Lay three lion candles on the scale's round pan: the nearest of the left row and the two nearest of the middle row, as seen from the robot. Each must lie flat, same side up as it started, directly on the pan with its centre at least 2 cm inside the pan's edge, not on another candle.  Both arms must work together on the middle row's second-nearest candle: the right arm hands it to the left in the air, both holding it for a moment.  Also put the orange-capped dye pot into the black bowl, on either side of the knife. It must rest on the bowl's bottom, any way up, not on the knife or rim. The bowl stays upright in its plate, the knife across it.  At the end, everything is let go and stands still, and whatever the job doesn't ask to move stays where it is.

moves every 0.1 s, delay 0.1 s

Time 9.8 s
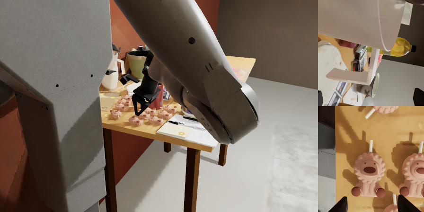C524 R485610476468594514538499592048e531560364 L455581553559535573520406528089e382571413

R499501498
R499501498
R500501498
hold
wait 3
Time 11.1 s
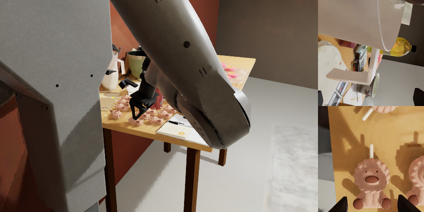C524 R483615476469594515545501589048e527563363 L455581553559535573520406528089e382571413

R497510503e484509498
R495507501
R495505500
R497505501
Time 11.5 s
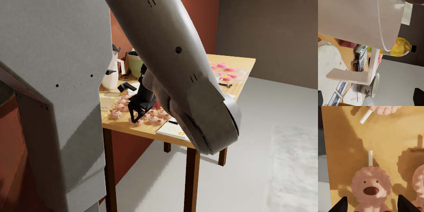C524 R482618477469594515546501589048e522565363 L455581553559535573520406528089e382571413

R497507502
R496508502e487506499
R496507502e486507499
R494504500500499501495
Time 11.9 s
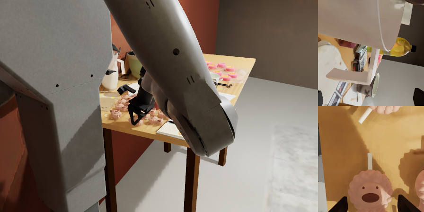C524 R481621477470594515546500589048e521566363 L455581553559535573520406528089e382571413

R497501500501499501495
R499499501501500500490
R500499501500500499490
R500500501500500500490
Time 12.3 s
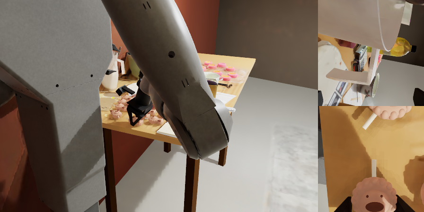C524 R480621477469594515545501589038e518567363 L455581553559535573520406528089e382571413

R501499501501500500490
R500500500500500500495
R500500500500500499495
R500500501500500500495
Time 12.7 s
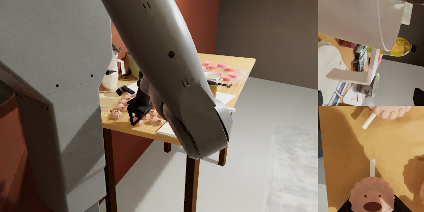C524 R480621477469594515545501589036e518567363 L455581553559535573520406528089e382571413

R501500501500500500505
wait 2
R500494500
R500488500
R499476505
R499466512501498500500
R500468525502497499500e502506526
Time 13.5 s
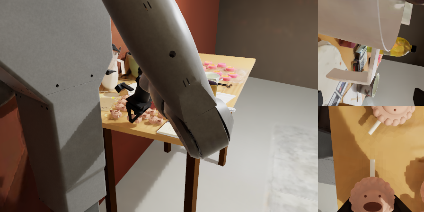C524 R479617477468594513545503589036e519567364 L455581553559535573520406528089e382571413

R499474534502496499500e499509536
R495480537502497500500
R493481537501496501500
R496482537501496500500
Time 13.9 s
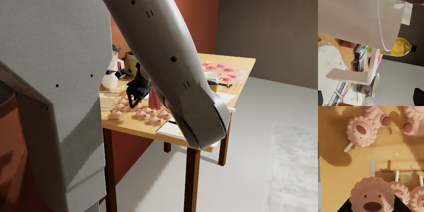C524 R478607488468594513541501591036e520569376 L455581553559535573520406528089e382571413

R498483539501496499500
R498487528502497499500
R497487527501497500500
R497487530500496500500e510494537
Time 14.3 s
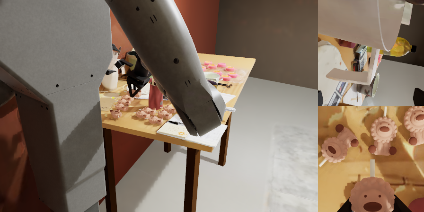C524 R477601500468594513537500593036e522570391 L455581553559535573520406528089e382571413

R495486535500495500500e513491544
R499484530502497499500
R502482531502498499500
R499485532501497500500
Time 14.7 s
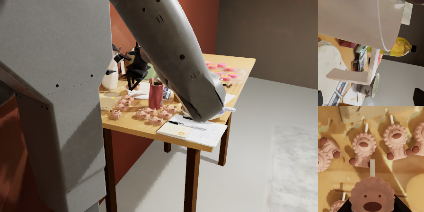C524 R476597510468594511532500595036e524568403 L455581553559535573520406528089e382571413

R497487536500496500500e508487542
R494489525500497501500e511487531
R503490529501497500500
R509493536501497499500
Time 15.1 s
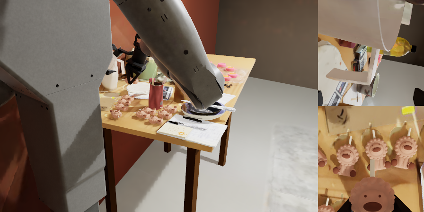C524 R474594520466594508527502596036e526564415 L455581553559535573520406528089e382571413

R510498539500496499500
R507497540501495500500e506482538
R508498540501495500500e509479537
R513500540501496499500
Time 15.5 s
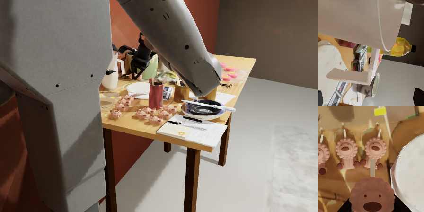C524 R477594533465594506521502598036e527560427 L455581553559535573520406528089e382571413

R513499529
R507499527501497500500
R506501531500495501500e501482529
R509504538500496500500e500478536
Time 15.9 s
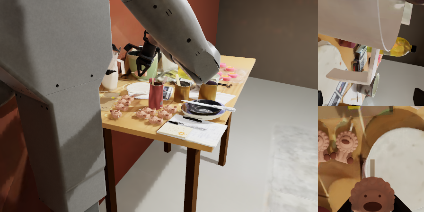C524 R481595545466594505517501599036e527555437 L455581553559535573520406528089e382571413

R510498528
R510494527502498499500
R506498524500497500500
R506502524499498500500
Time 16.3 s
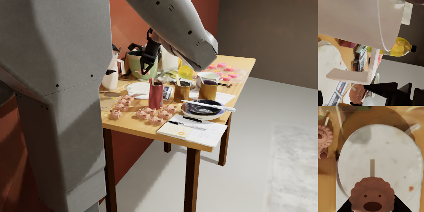C524 R485596555467594505513500599036e527549447 L455581553559535573520406528089e382571413

R502501519500498501500e497486519
R501500515e500487515
R504497513501498499500
R505497512
